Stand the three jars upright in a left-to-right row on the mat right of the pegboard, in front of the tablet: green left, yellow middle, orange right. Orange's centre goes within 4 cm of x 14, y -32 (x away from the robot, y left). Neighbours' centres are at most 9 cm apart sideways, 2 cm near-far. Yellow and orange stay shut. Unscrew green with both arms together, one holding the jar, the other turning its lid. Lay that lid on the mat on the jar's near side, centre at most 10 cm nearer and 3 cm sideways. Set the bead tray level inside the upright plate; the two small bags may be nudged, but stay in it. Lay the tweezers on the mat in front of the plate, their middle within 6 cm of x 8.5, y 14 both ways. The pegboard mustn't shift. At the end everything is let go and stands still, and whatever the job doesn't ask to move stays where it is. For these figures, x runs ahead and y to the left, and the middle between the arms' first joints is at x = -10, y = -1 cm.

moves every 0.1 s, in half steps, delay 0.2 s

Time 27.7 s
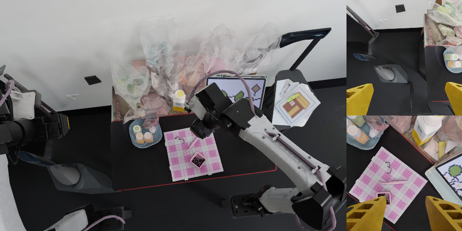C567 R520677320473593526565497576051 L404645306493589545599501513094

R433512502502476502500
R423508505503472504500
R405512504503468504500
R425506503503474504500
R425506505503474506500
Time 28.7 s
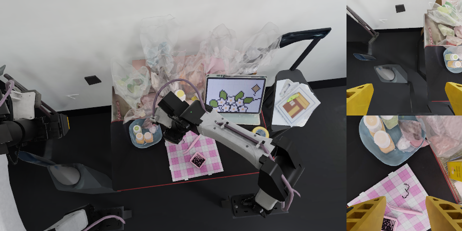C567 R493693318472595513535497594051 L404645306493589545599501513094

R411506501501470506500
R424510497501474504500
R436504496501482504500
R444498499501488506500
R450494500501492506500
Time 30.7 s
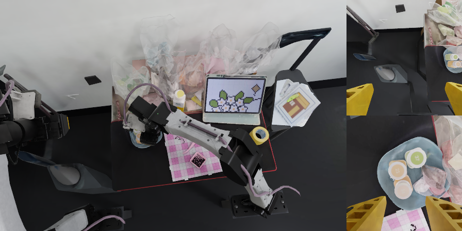C567 R470699318468595508518498598051 L404645306493589545599501513094

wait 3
R500514498500500496500
R500526496499500494500
R500526496
R502526498499502496500
R504522502499502496500
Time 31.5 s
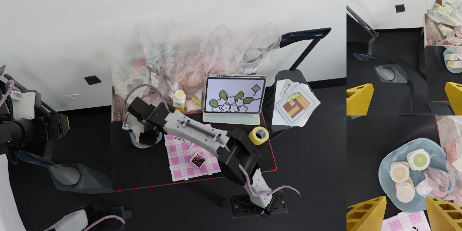C567 R470701317469595507517499598051 L404645306493589545599501513094

R504522502
R504524502
R503522504500500496500
R504522502
R506524503499500496500
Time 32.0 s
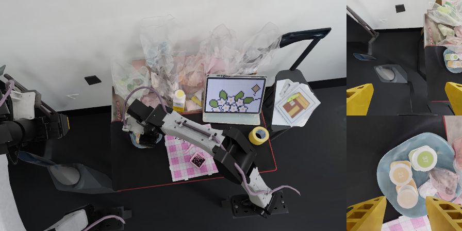C567 R469705317471596505518500598051 L404645306493589545599501513094

R506524503
R504518502
R504512502
R506512503
R506512503
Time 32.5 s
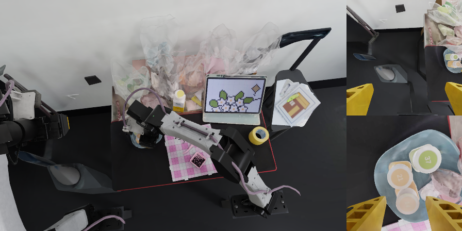C567 R469707317472596505518500598051 L404645306493589545599501513094

R506512503
R506510503
R508510501
R508510501
R508510499
R508508499
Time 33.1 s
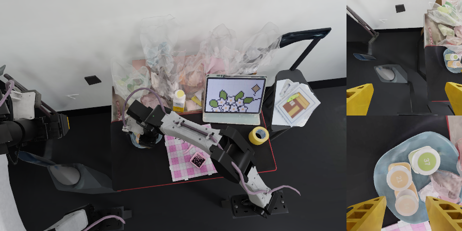C567 R469707317472596505518500598051 L404645306493589545599501513094

R506506499
R502504500
hold
hold
hold
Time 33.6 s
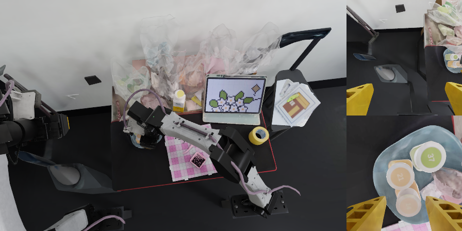C567 R470709317473596504518501598051 L404645306493589545599501513094

R500498502500500498466
R500498502500500498466
R500496502502500500484
R498496502500500500491
R500496502500500500491
R498496502500500500490
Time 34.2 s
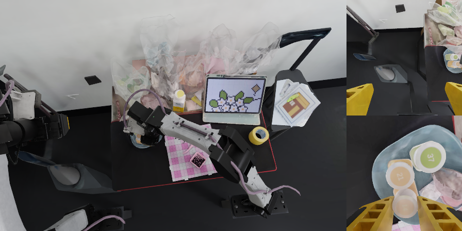C567 R470709317473596504518501598028 L404645306493589545599501513094

R498494502
R498490502
R496486501504500502490
R494482503503500504490
R495474505505500507490
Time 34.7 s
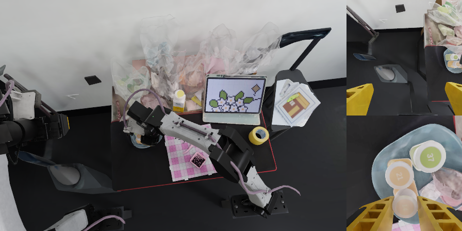C567 R470709317474597504518501598028 L404645306493589545599501513094

R495466505505500509490
R496456503505500509490
R498444504507500511490
R498426504508500513490
R500408502510500515490
R502386502514500520490
R499368506515500524490
R500390504514500520490
R500420504510500515490
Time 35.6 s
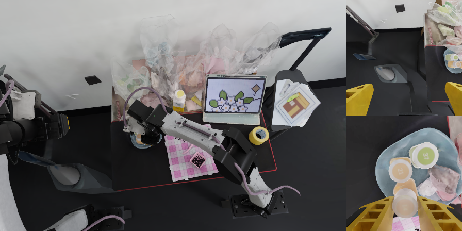C567 R471703317472596505518500598028 L404645306493589545599501513094

R500442504508500513490
R500448504507500511490
R500448504507500511490
R500448504507500511490
R500452504507500511490
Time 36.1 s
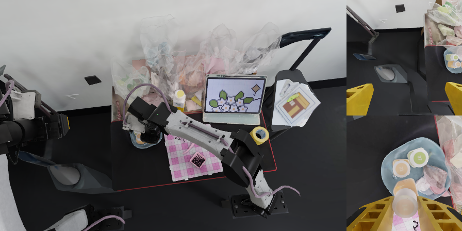C567 R471698317469595507517498598028 L404645306493589545599501513094

R500466504505500509490
R500486502
R502504502
R502512502
R502512502
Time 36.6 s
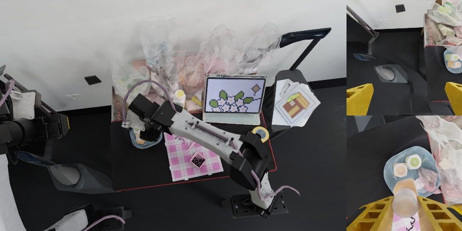C567 R471690317464593511517495598027 L404645306493589545599501513094

R502512500
R502512498
R502512496
R502512496
R502508498
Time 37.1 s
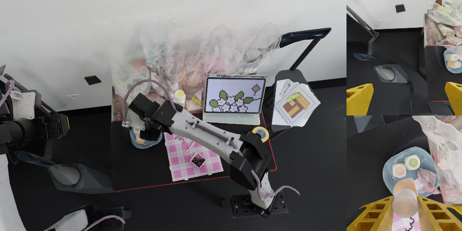C567 R471690317464592511517495598027 L404645306493589545599501513094

R500506498
R500504498
R529506496496512498490
R555506495496524498490
R579496494496534500490
R585474498500542504490
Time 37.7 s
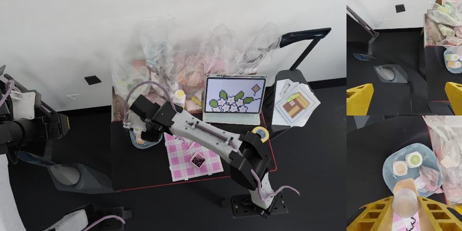C567 R473694316466594510519497598027 L404645306493589545599501513094

R570464503501540506490
R572472503501540504490
R576484501500542502490
R573490499500538500490
R574486501502540502490
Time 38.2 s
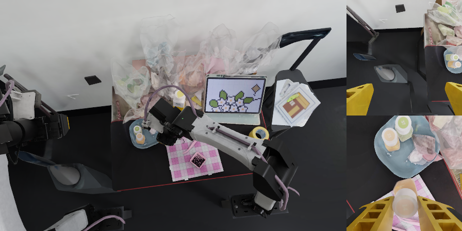C567 R491693314469594513540501592027 L404645306493589545599501513094

R578484502502542502490
R572484501502540500490
R574484503502540500490
R579490500500542500490
R574492501500538500490
